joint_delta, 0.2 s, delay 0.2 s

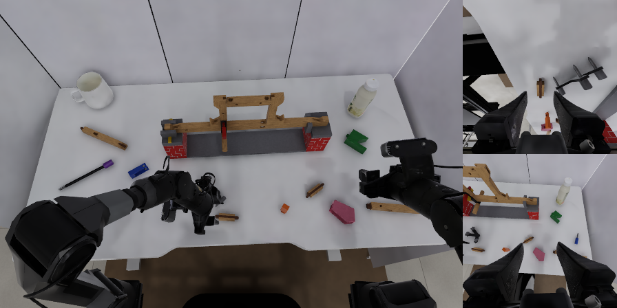R joints 11 50 -45 -1 51 1, 236 -273 257, 62 9 -78, 14 -99 0, 60. L joints -37 96 -43 -30 33 -98, 204 85 57, -2 -35 -94, 100 -6 0, 48. Camera -5 23 834, 44 2 -90, 1 -100 -2

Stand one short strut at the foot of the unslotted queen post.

R500500500500500500501 L483541510462450531486
